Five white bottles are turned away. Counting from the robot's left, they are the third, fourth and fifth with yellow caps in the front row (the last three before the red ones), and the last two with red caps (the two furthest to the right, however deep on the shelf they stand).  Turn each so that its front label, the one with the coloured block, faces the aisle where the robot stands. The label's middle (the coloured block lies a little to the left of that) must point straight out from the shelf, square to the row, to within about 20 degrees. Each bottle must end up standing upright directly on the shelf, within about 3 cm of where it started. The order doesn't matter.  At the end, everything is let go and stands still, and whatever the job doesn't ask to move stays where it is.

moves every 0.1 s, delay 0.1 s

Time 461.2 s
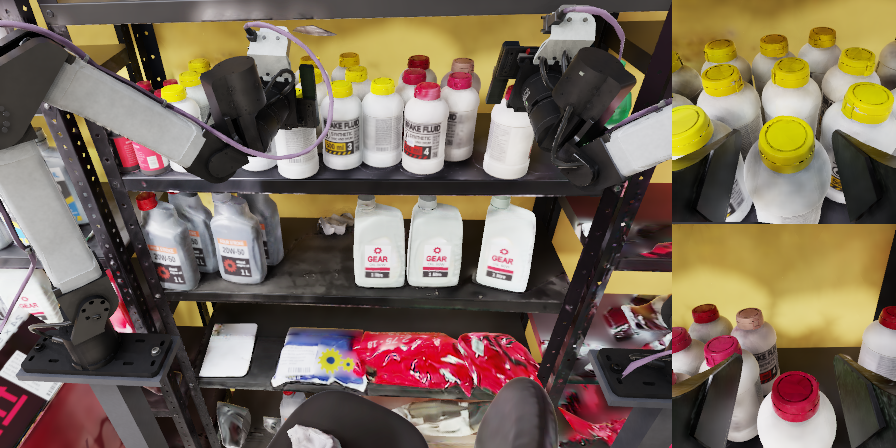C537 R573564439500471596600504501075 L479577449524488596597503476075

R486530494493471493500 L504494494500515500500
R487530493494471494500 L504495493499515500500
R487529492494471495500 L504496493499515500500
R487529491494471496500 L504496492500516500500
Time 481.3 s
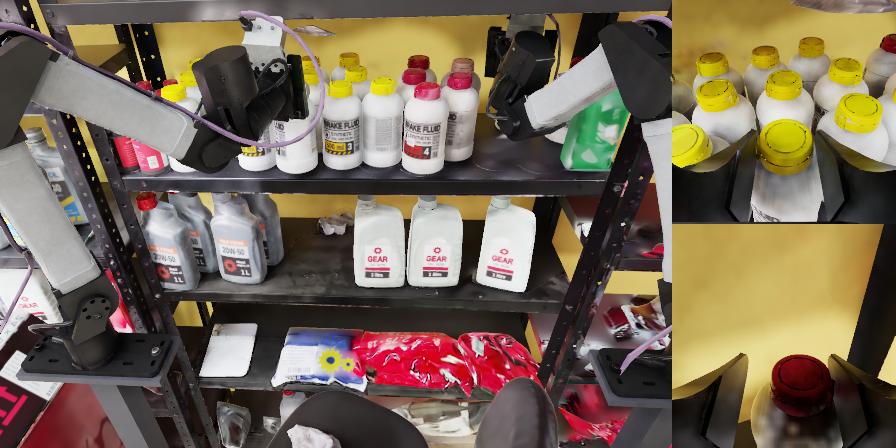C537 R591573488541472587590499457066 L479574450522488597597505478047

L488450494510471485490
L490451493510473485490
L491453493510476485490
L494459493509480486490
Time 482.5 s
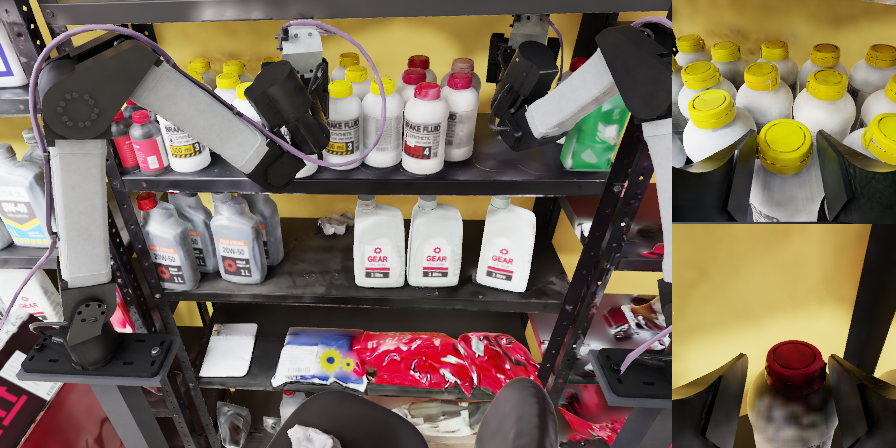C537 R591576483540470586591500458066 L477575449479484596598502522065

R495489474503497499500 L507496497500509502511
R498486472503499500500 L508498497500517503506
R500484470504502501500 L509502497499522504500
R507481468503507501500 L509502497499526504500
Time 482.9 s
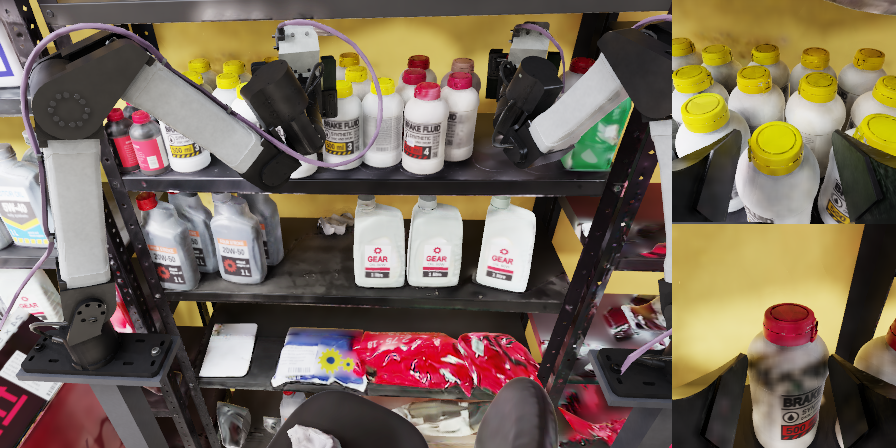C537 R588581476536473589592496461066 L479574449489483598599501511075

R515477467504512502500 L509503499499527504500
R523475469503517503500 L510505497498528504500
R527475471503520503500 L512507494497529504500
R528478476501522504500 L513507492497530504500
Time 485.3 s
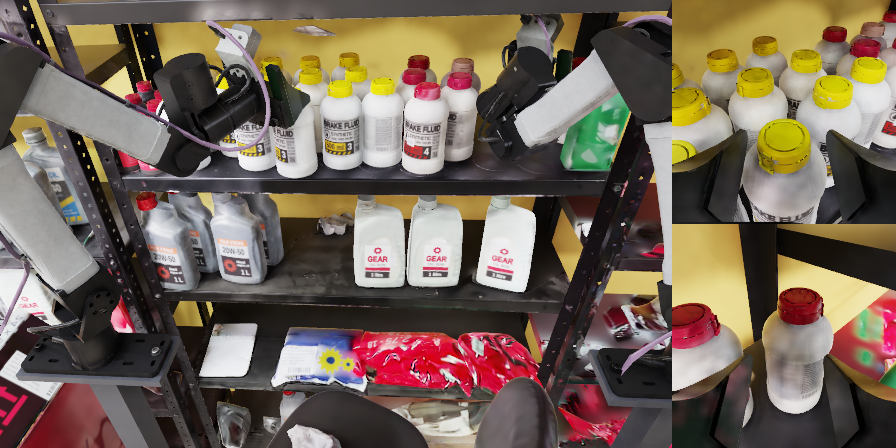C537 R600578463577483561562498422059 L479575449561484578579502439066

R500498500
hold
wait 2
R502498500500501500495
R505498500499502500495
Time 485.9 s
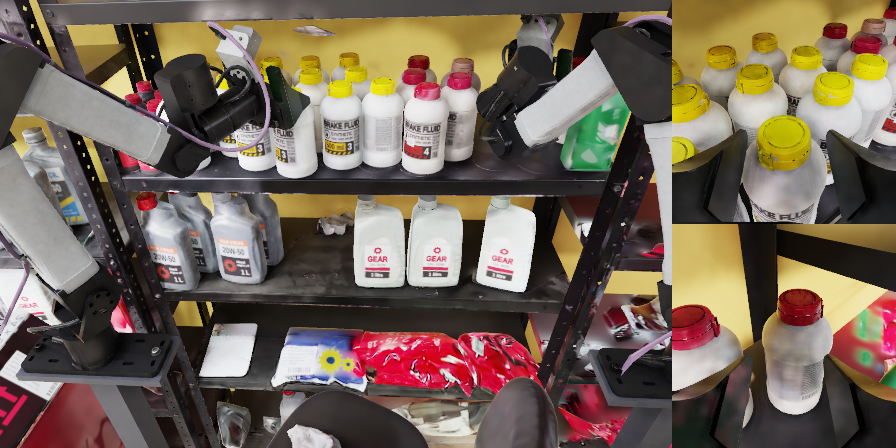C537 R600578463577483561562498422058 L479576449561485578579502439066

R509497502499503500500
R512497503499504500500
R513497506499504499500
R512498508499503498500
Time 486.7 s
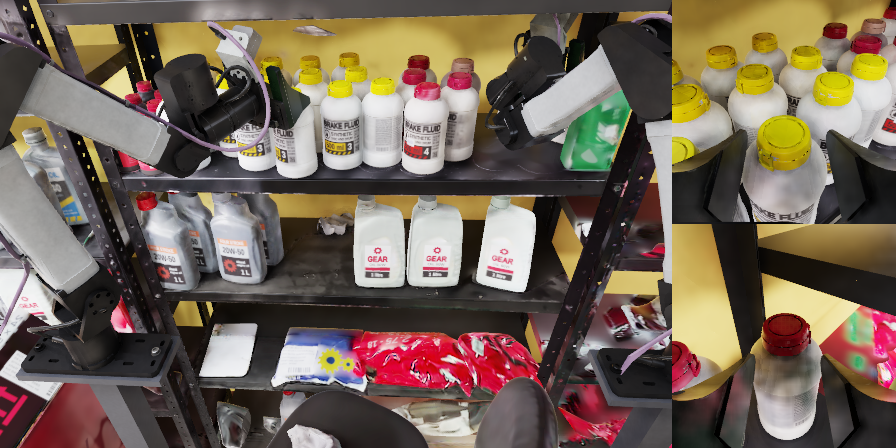C537 R608574465582483555555501417054 L479576449561485578579502439066

R505502512500497495500
R507501513500497495500
R509501513501498495500
R509500513501498495500
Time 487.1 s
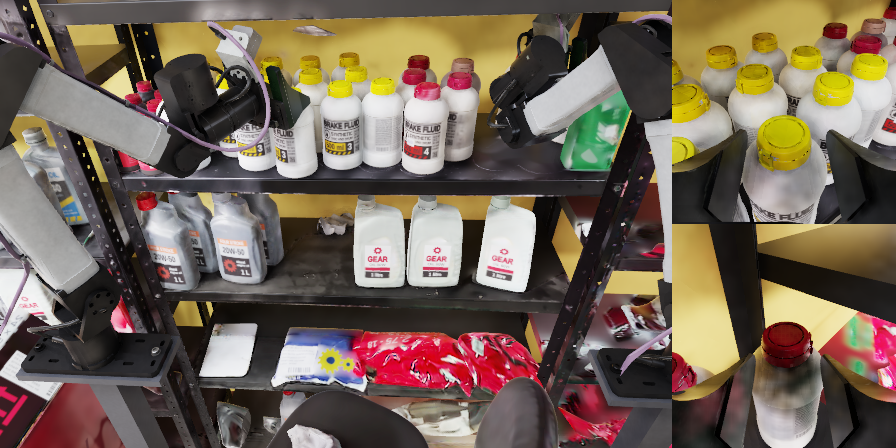C537 R610574467581480555556500417054 L479576449561485578579502439066

R507500512501497495500
R505500512501497495500
R503501510501497496500
R503501510501497496500
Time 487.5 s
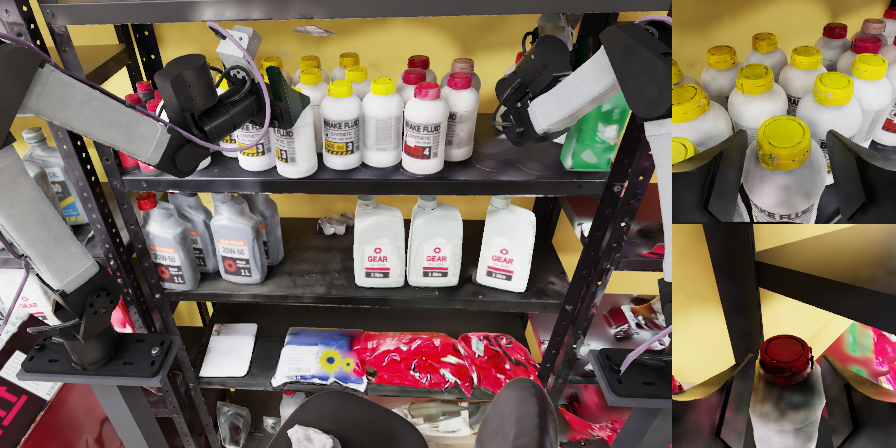C537 R613573469581478554555500417053 L479576449561485578579502439066

R502501509501497496500
R499501508501497496500
R496501506501497497500
R495502506500497497500
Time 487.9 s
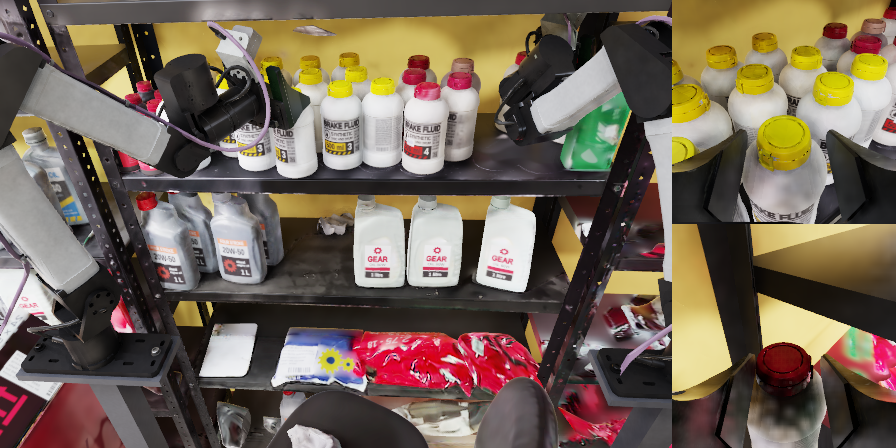C537 R614573469581477554555500416053 L479576449561485578579502439066

R495502506500497497500
R495502506500497497500
R494502506500497497500
R495502506500497497500
R495502505500497498500
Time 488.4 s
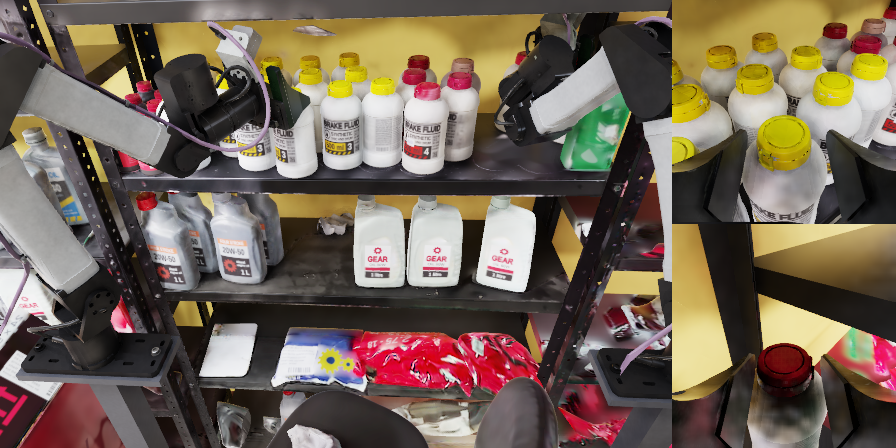C537 R614573470581476554555500417053 L479576449561485578579502439066

R496502503
R497501502
R498501501
R499502500
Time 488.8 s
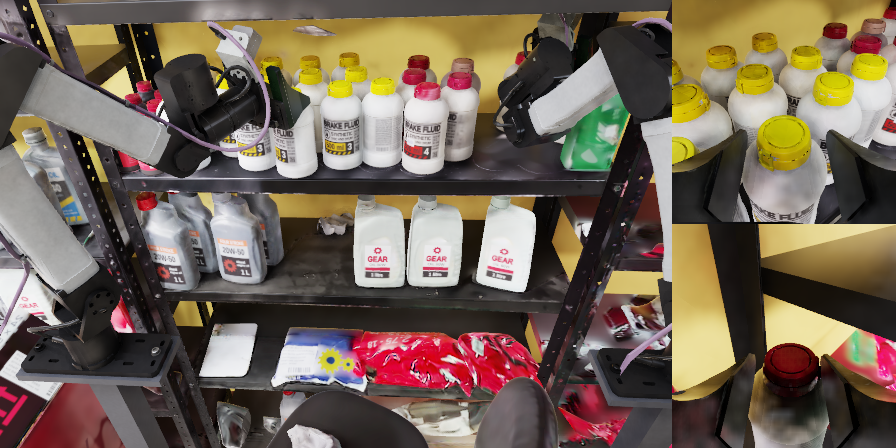C537 R614573471580475555557499418053 L479576449561485578579502439066

R499502500
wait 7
R500502500499500500476
R500502500499500500476
R500502500499500500484
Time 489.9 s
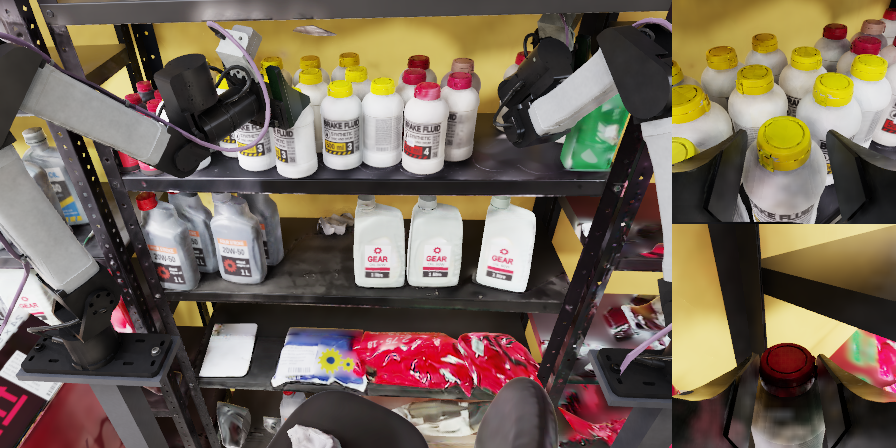C537 R614573471580475555557499418047 L479576449561485578579502439066

R500502500499500500484
R500502500499500500484
R500498500500500499490
R499494500502499499490
R496485500505497499490
R494476499508495499490
R489471497509492499490
R485466495511490499490
R481466491511488499490
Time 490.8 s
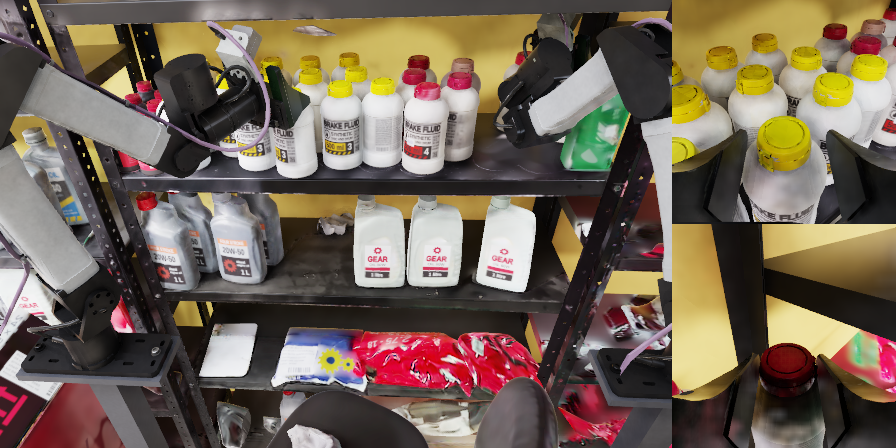C537 R613573471578474557559499419047 L479576449561485578579502439066

R477465488511487500490
R472466484511486500490
R470466483511486501490
R471466482511485501490
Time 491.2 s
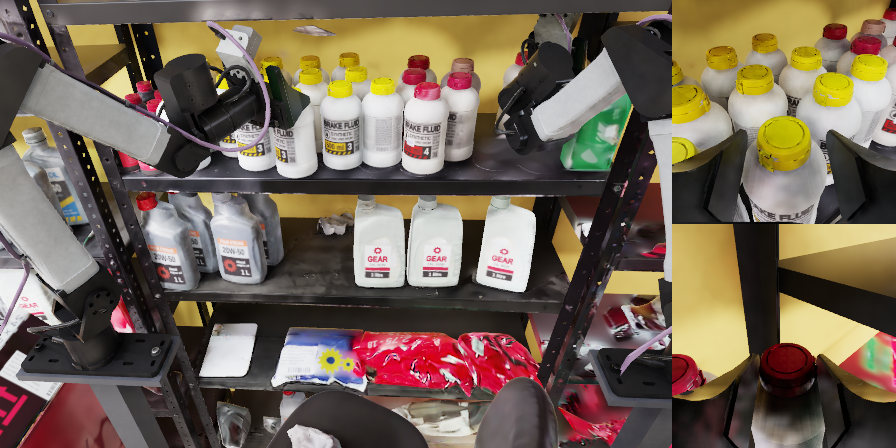C537 R607573469571472565567499426047 L479576449561485578579502439066

R473465482512484501490
R473462480513482502490
R471460478514480502490
R469460476514478503490
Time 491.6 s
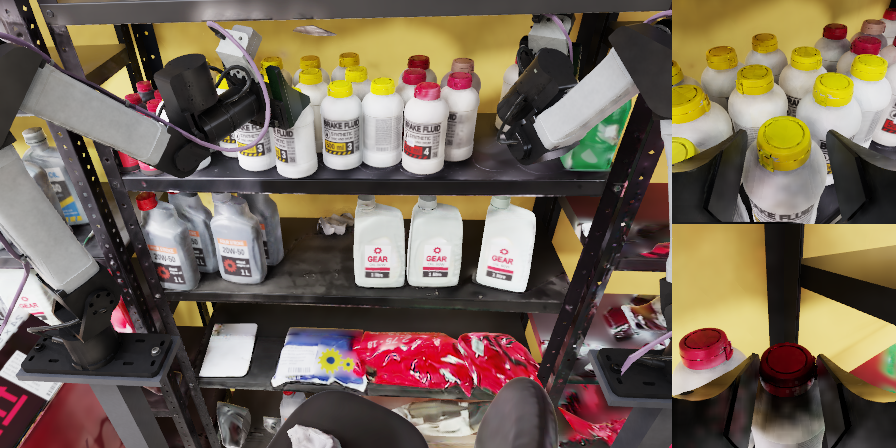C537 R600573465560471574578499437047 L479576448561485578579502439066

R468459476514477503490
R468458476514476504490
R469457476514475504490
R470456475514474505490
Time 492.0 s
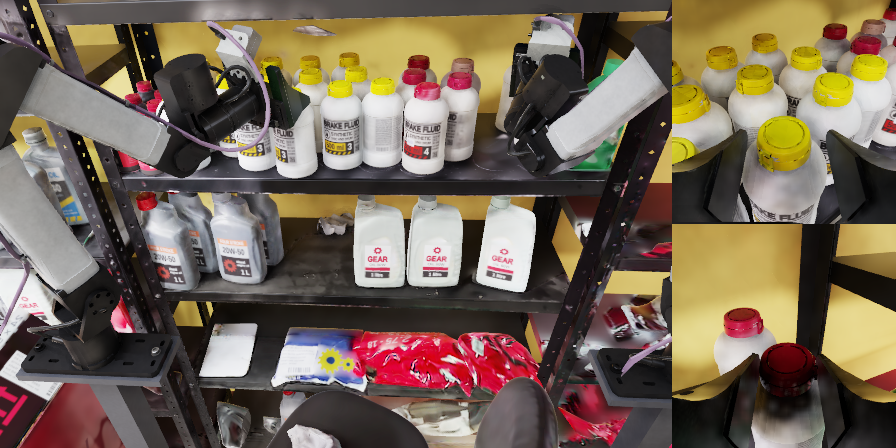C537 R592573459543470585589499455047 L479576448561485578579502439066

R471454474515474505490
R472453474515473505490
R473450474516472505490
R475448475516472505490
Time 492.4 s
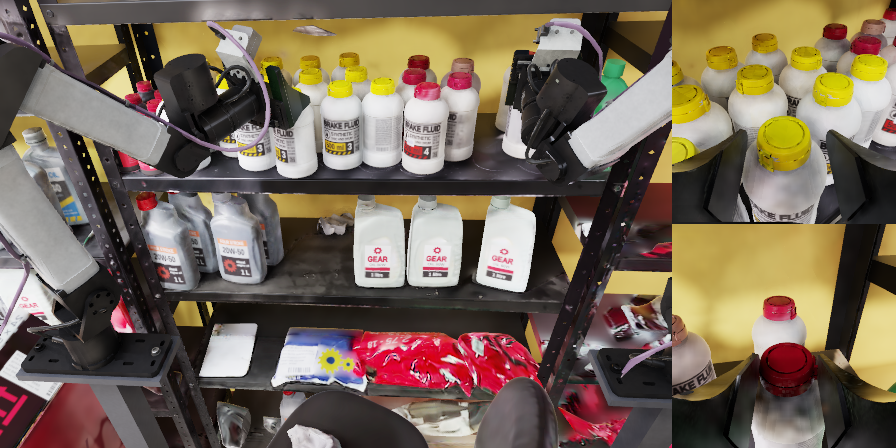C537 R585573454521471593597498478047 L479576448561485578579502439066

R478445475516471505490
R482442475517471505490
R486438473519471505490
R487437471520472505490
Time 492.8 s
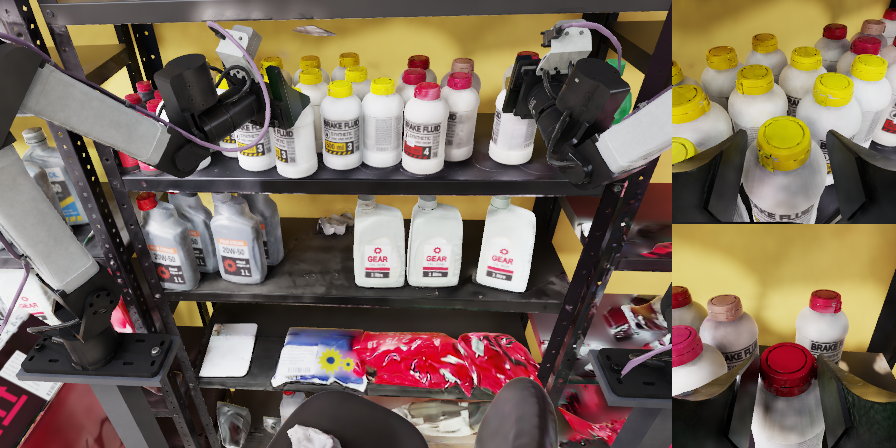C537 R578573450494474596600498506047 L479576448561485578579502439066

R486436470521471505490
R486437468521471505490
R487437468521470504490
R489438467521471503490
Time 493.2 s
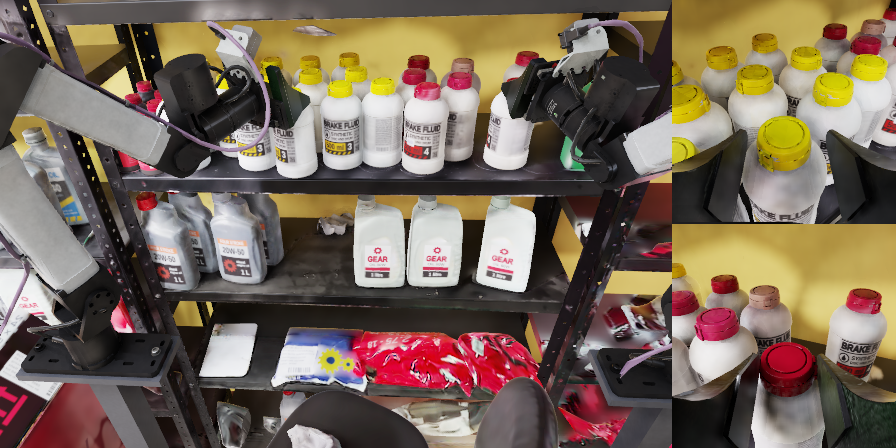C537 R575573446468476592594500533047 L479576448561485578579502439066

R490440467521471502490
R494441470521474502490
R498443473521478501490
R501445477522483501490
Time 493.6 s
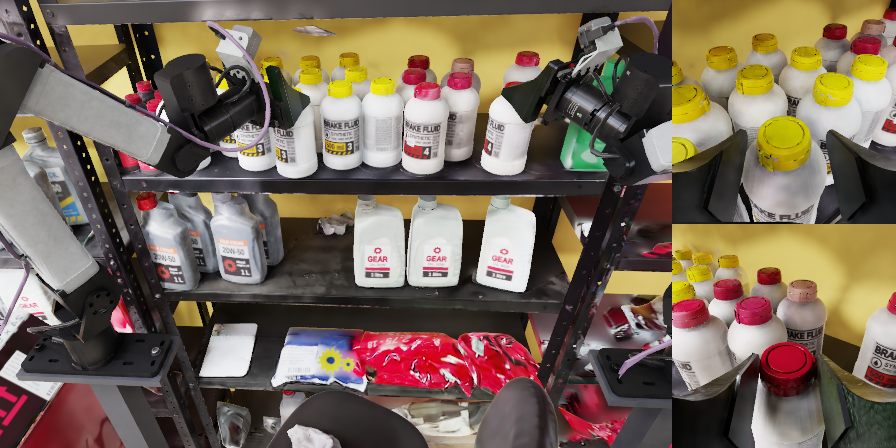C537 R574573442446477581583502556047 L479576448561485578579502439066

R502448482522487502490
R503461489518493502490
R505474496513497502490
R505486499508500502490
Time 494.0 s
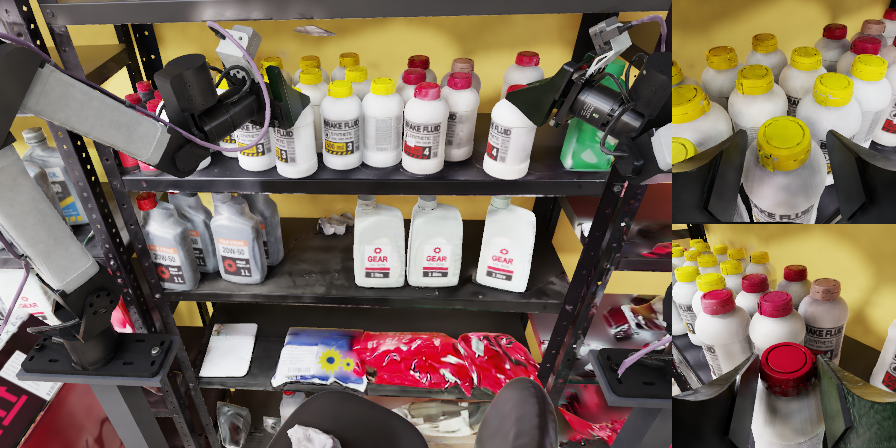C537 R574573439436476573575502566047 L479576448561485578579502439066

R504496501504501501490
R504496502503502501490
R505496502503503501520
R505496502502504501520
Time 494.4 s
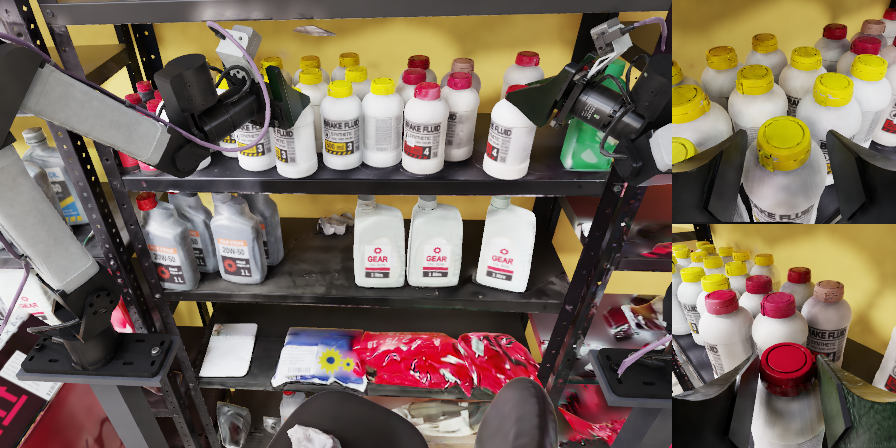C537 R573573439435475572574501568049 L479576448561485578579502439066

R506497503501508500522
R507494504502512500507
R512493507502520499508
R515487508504527498505
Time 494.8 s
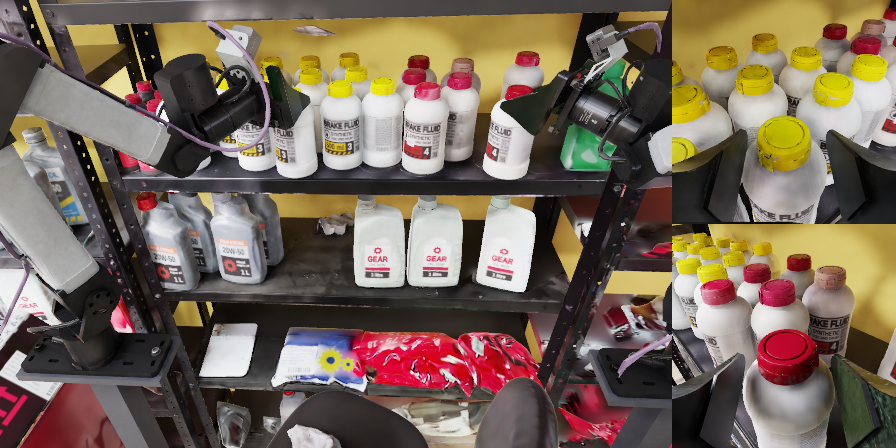C537 R573577440437479575576505565073 L479576448561485578579502439066

R518484507505532497500
R521484506505534497500
R523485505505535497500
R525485504504536497500
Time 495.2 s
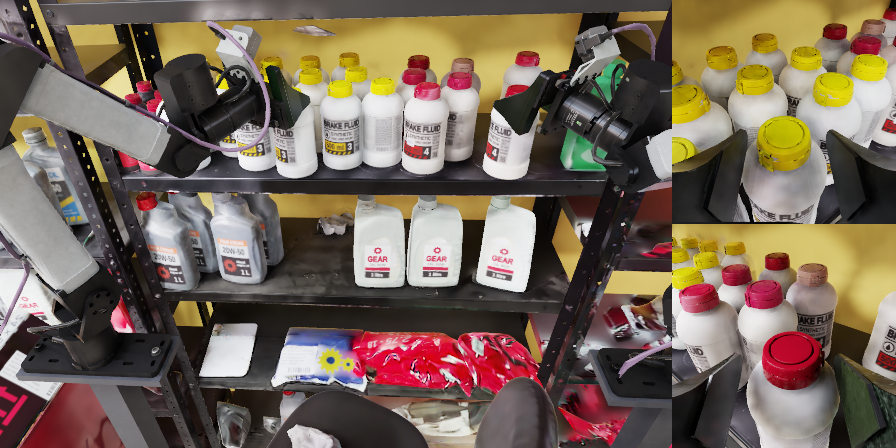C537 R572576440454481587588503548076 L479576448561485578579502439066

R526485503504536498500
R527484501504536498500
R527483500504536498500
R527481500504535499500
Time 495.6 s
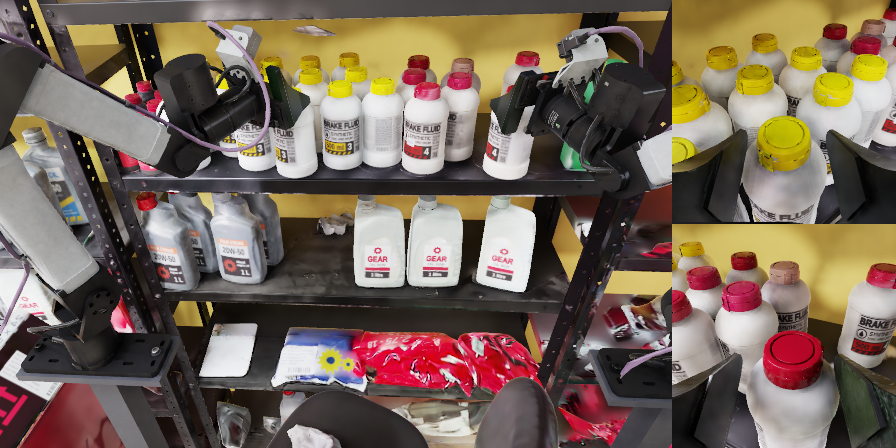C537 R573577440476483595597500525076 L479576448561485578579502439066

R526480500504535500500
R525478502504535500500
R523475502505535501500
R522472500506535502500
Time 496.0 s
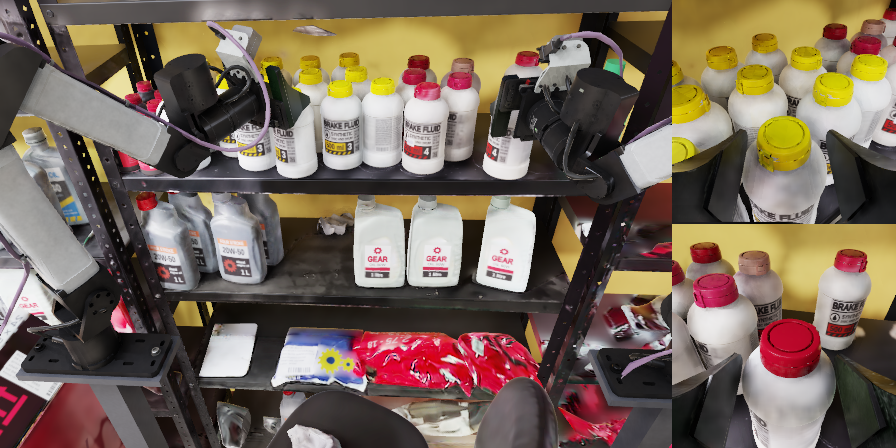C537 R573579440498487599600496501076 L479576448561485578579502439066

R522471497507534503500
R522471495507534504500
R521472493507534505500
R520473492506534506500
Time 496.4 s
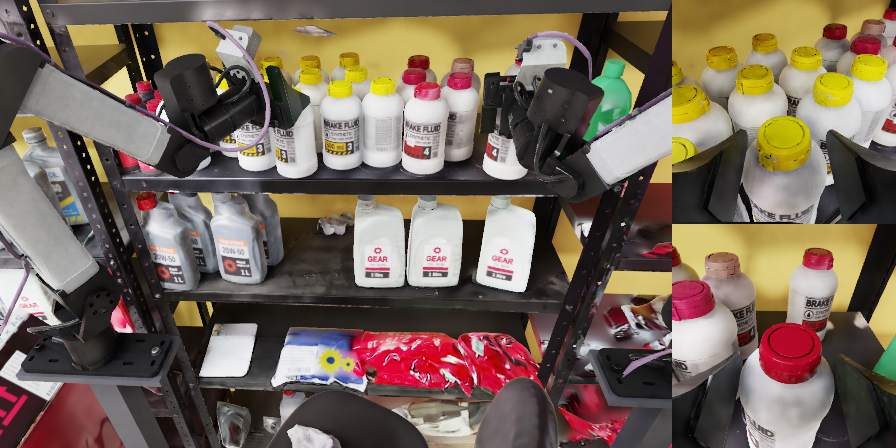C537 R574578441522485596597492477076 L479576448561485578579502439066

R517476492505530506500
R515478491505526507500
R513482493504519507500
R510485496503513506500
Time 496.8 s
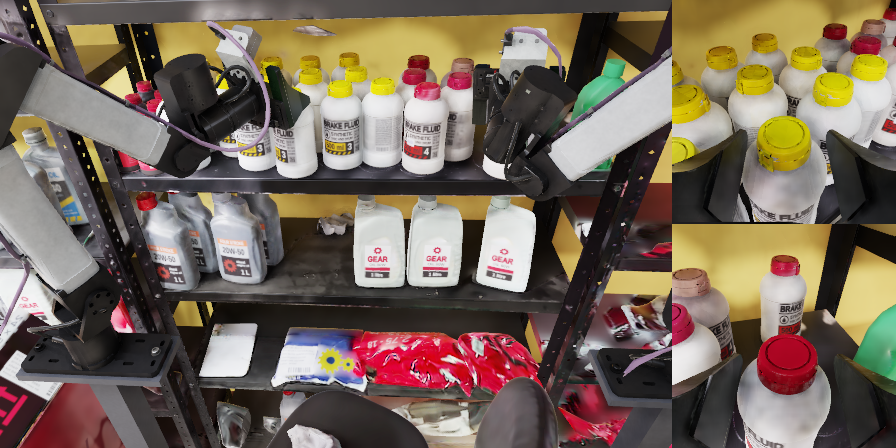C537 R575576441542483589590493457076 L479576448561485578579502439066

R508487498503509505500
R506487499503507505500
R505489498502506504500
R506488497502506504500
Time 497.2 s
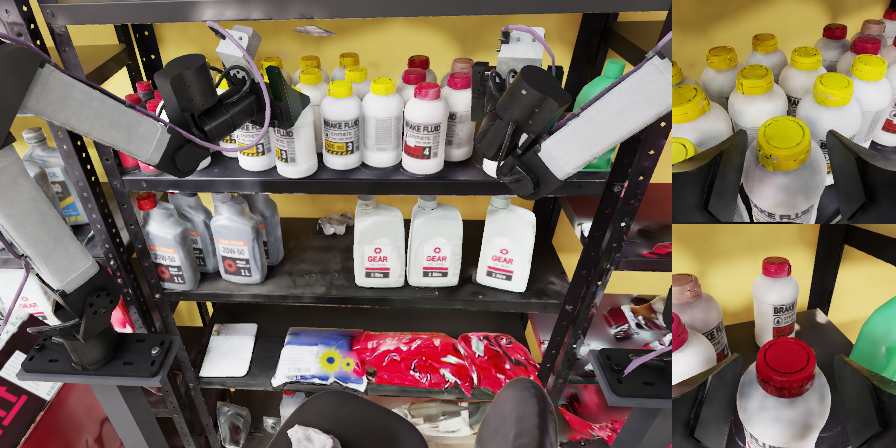C537 R575576441545483588589494454076 L479576448561485578579502439066

R506487497502506504500
R506487497502506504500
R506487497503505504500
R505490497502504504500
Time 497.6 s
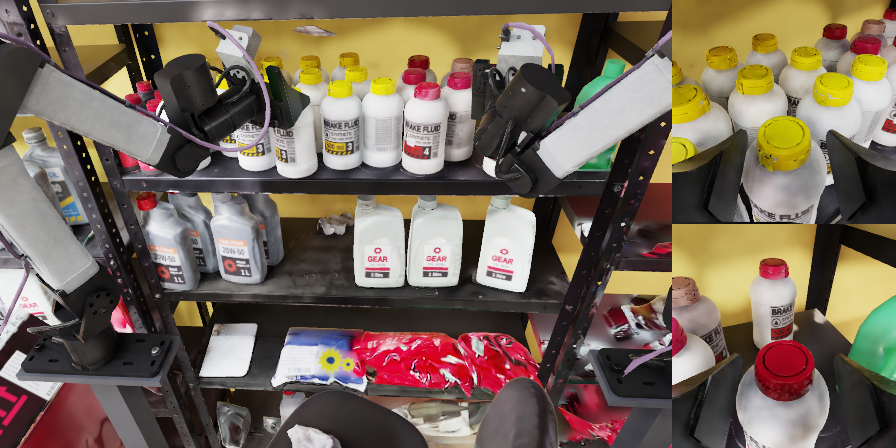C537 R576574441547483586587496451076 L479576448561485578579502439066

R504494497501503502500
R502496498
R501497499
R499498500
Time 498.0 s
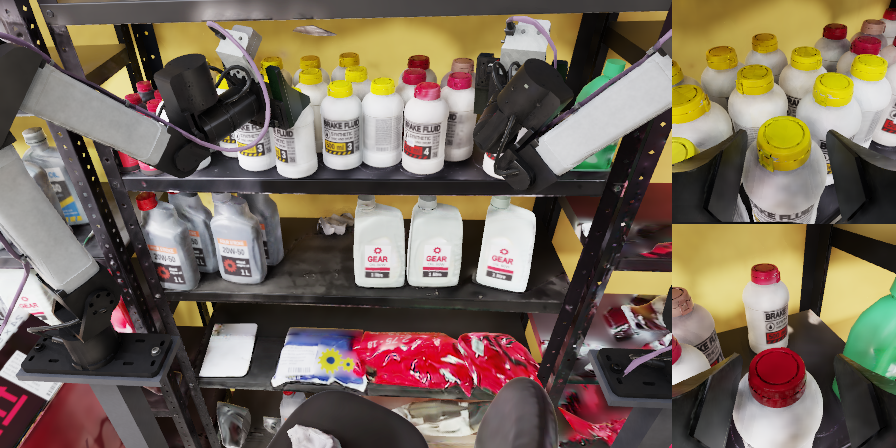C537 R577573440550483585586498449076 L479576448561485578579502439066

hold
R499499500
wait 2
R497499499501499500488
R495499499501500501488
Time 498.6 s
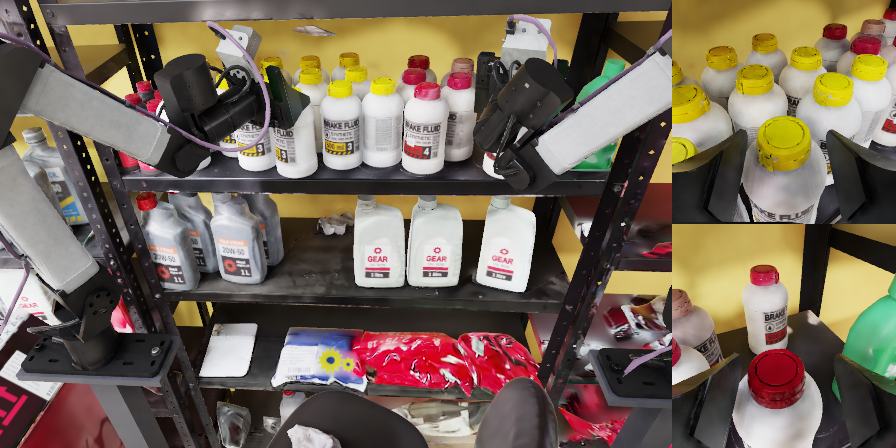C537 R577573440550483585586498449072 L479576448561485578579502439066

R493500499501500500492
R491502501500499500500
R494505501
R496506502
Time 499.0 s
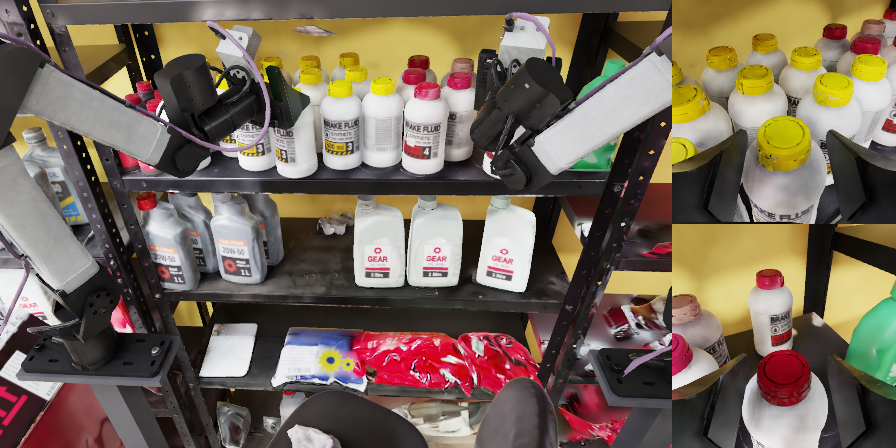C537 R575572440550482585586500450064 L479576448561485578579502439066

R498506502498500499466 L500500500500500500464
R498506502498500499466 L500500500500500500464
R498506502498500499479 L500500500500500500478
R498506502498501499483 L500500500500501500483
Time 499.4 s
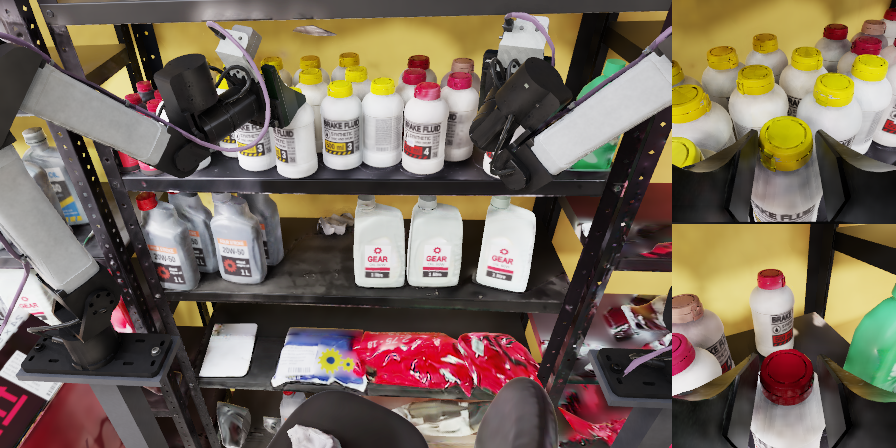C537 R575572440550482585586500450047 L479576449561485578579501439047

R498506501498500499483 L500500500500501500483
R499506501498500499483 L501500500500501500483
R498503501500499499490 L501493499502501499490
R498500501501499500490 L501486499504501498490
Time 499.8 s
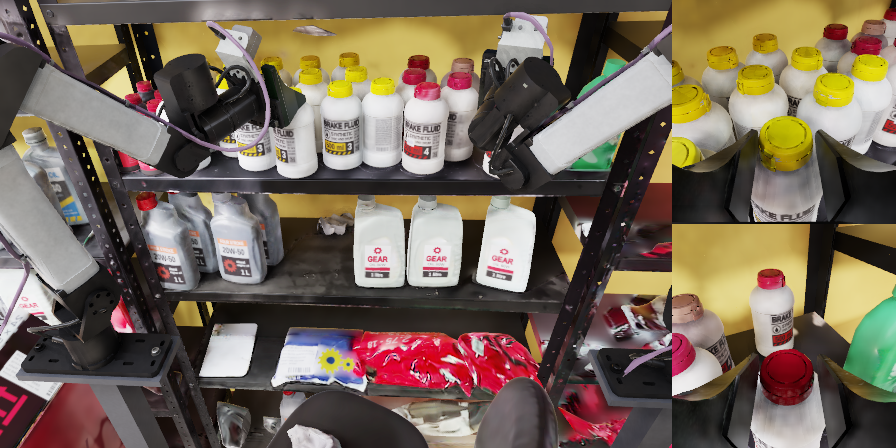C537 R575572440550482585586500449048 L479576449561485578579501439047

R495493503502494501490 L499473499506497495490
R492487505503490501490 L497460499508492492490
R492478505506483503490 L494448500509485490490
R492469505508477504490 L492437499511480488490
R492465504510472505490 L491435501511475487490
R494460503512469506490 L488434502511472485490
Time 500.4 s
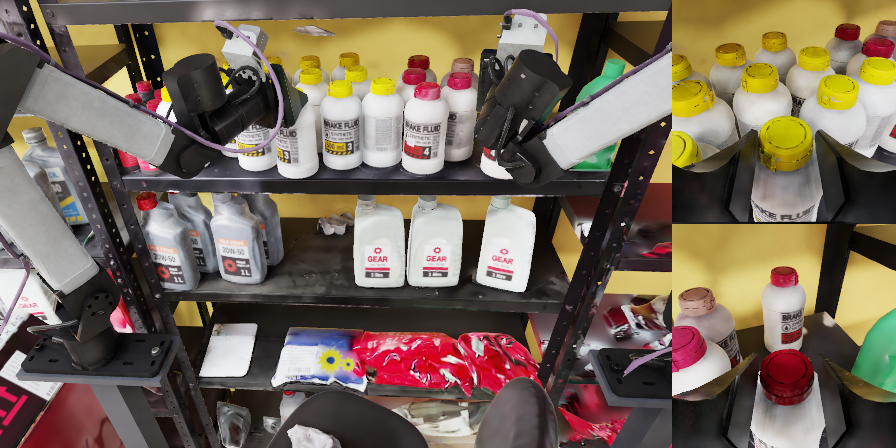C537 R573571441538485591592497461048 L480576448550487585586502449047

R493458501514467507490 L487435504511470484490
R491457497515465507490 L488438507511469484490
R489455493516464507490 L487443506510468485490
R488451490517464508490 L486446504510469485490
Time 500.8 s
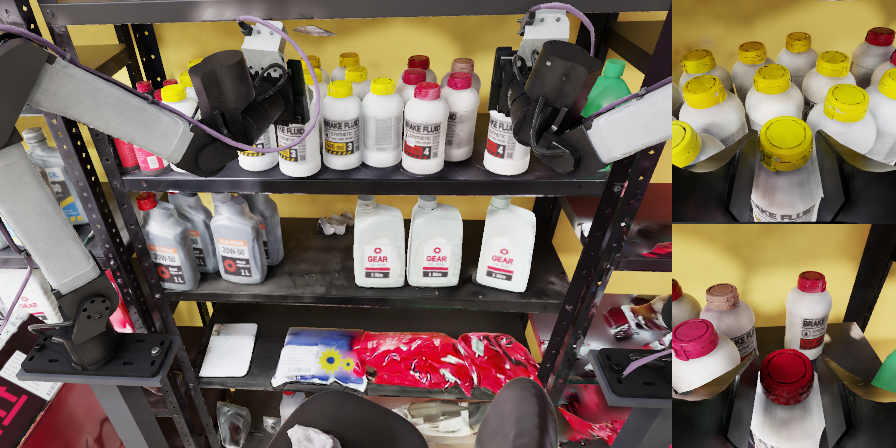C537 R574571443513486598599496486048 L481575449528489595596505472047

R489447488518465508490 L486446503511469484490
R489443485520465508490 L486446502511470484490
R489441482521465507490 L488449502510472484490
R489440480522465506490 L490452501510475485490
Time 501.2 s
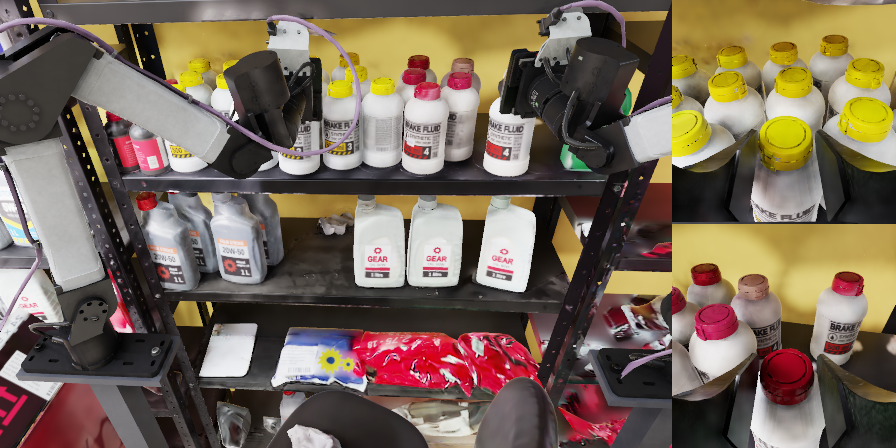C537 R573572444486488598599498514048 L481574450502486599600507499047

R490440479522467505490 L493457502510480485490
R492440478522469505490 L497463503509484486490
R495441478523475504490 L500479503507490489490
R499442480524479505490 L503492503504494493490
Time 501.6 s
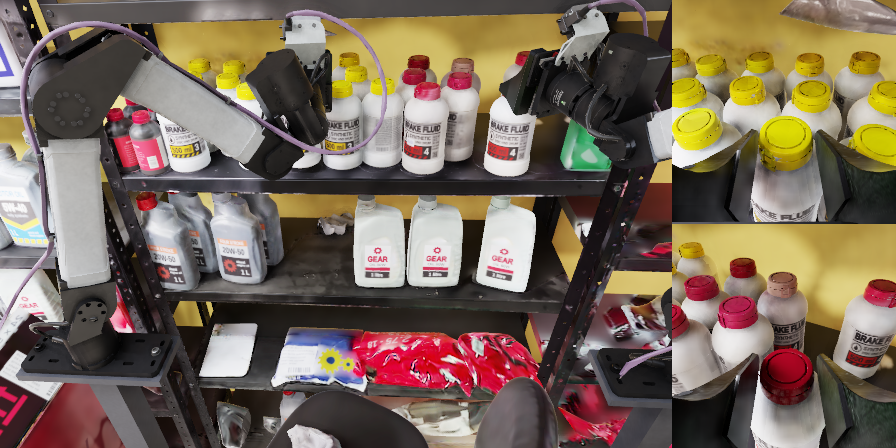C537 R572572442460488591591499540048 L480573453482484597598504519047

R505456487519488505490 L503497501503497496490
R510471492515494505490 L504498500502498498490
R511476496513499506490 L505498500501500500490
R509490497508500504490 L505494501501501501527
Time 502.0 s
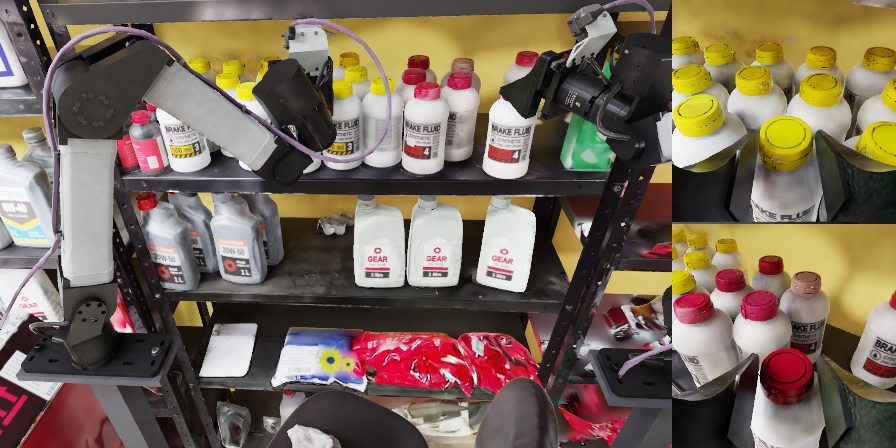C537 R572572441451486586587500550048 L479576452478484596597503523047

R507505498502501501490 L504491502500501502527
R506505497 L504491502500501502522
R506505497502502500519 L504489498
R505505496502502500519 L502487494500500502500
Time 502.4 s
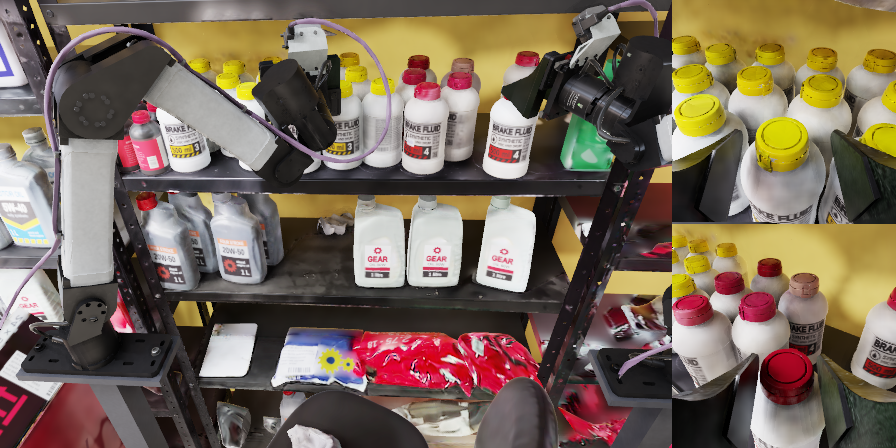C537 R573572441451485586587501549050 L479575452477484596597502523074

R506505495501506500526 L505485485
R508499495502510500511 L507483477500500501500
R514495497503518500506 L515485473500502500500
R519492498505525500500 L520487473500504500500
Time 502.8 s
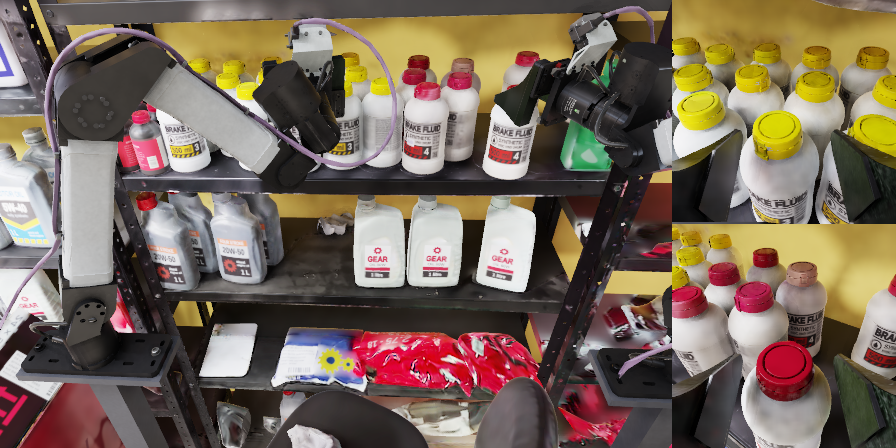C537 R573575441456488589589503545075 L482574447480484597598503521074

R521489498506529499500 L527491478500506501494
R522489497506531499500 L533493483500508501494
R523488497506531499500 L538497491500509502500
R524488496506532499500 L542503497499510504500
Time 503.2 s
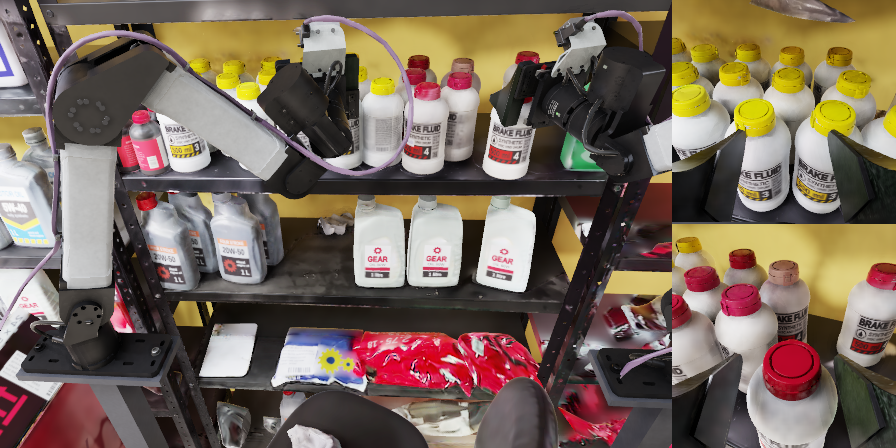C537 R572575441475488596597501525075 L490571441486483597599499514068

R524487497506532500500 L546508502499511506500
R522486499506532501500 L549509504500513507500
R521481499507532502500 L550509507500514507488
R520475499509531503500 L550508509500515507488
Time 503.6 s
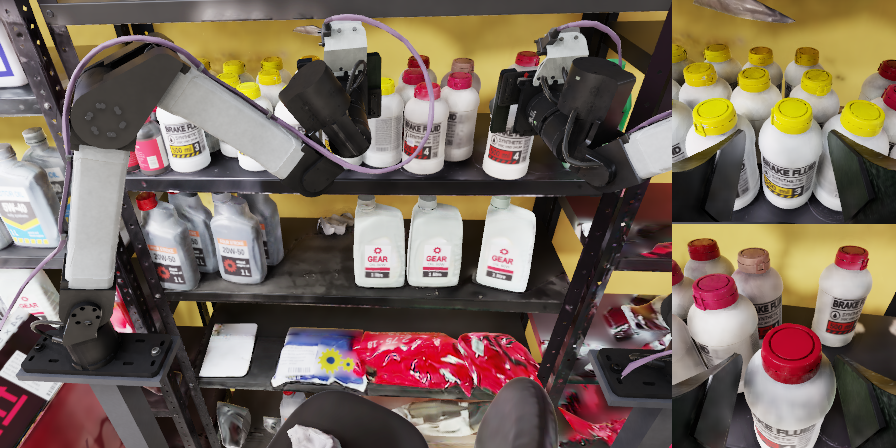C537 R573578440499491600600496500075 L501572442494482598600499506064

R519472497510531503500 L549508515500514507494
R519475495509530504500 L547509519501514506500
R518478494508523504500 L535510516500511507500
R518479493508522504500 L527511520499508507505
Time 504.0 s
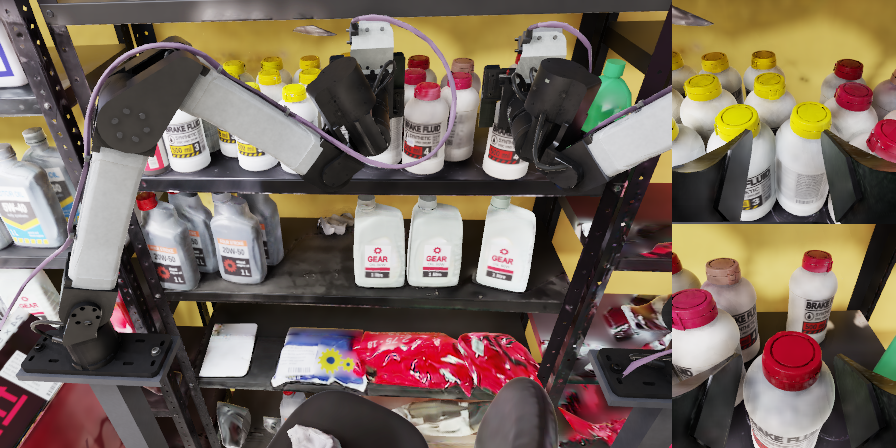C537 R574576440522487597597495477075 L513572445506480598600500494057

R517481493507521504500 L521509522499506506505
R512483494506519504500 L520506523500505504500
R510485494505516504500 L516509522499504505494
R509486494505513504500 L514510519499504505494
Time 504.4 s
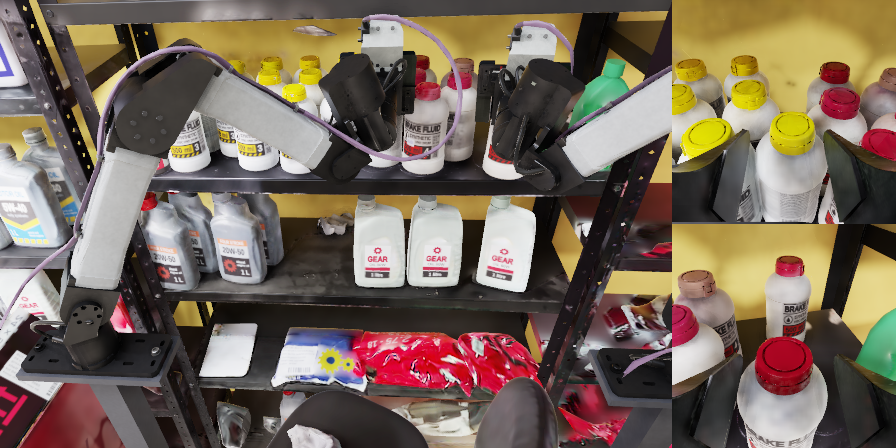C537 R576575440539485591592495460075 L517573451509479597600500491060

R507488495504511503500 L512508516499503505500
R505490495504509503500 L511507515499502504500
R505491496503507502500 L510507511498502504500
R503492497503504502500 L507509509498502504500
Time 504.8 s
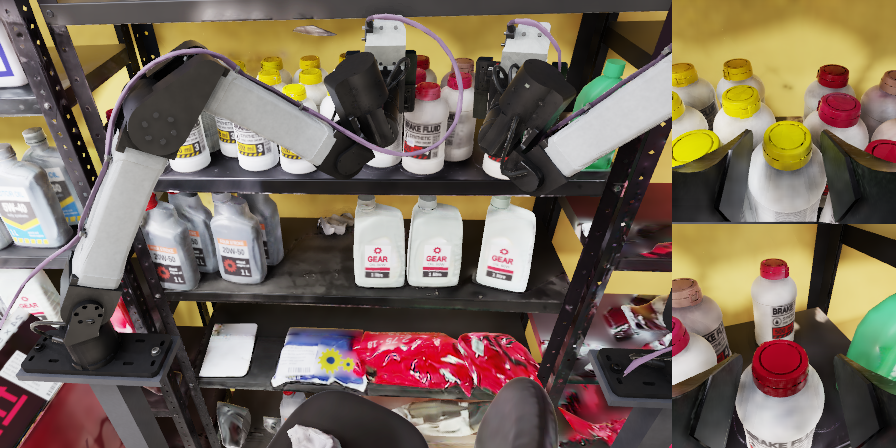C537 R576574440546484587588496453075 L518573454509479597600500490056

R500493499503502502500 L503511508498501504500
R497495501502501501500 L501511509499501504500
R497496501 L501512508499501504500
R499495500 L503512507499501504500
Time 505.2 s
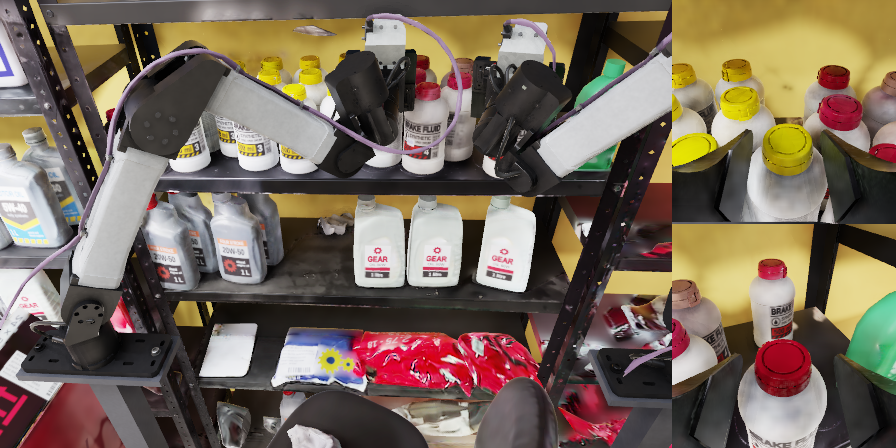C537 R575575440547484587587496452075 L517573456509479597600500491056

R501493498503501502500 L504512505499501504500
R502493498503501502500 L504512504498501504500
R502493498503501502500 L504511504499501504500
R502493499 L504510504499501504500
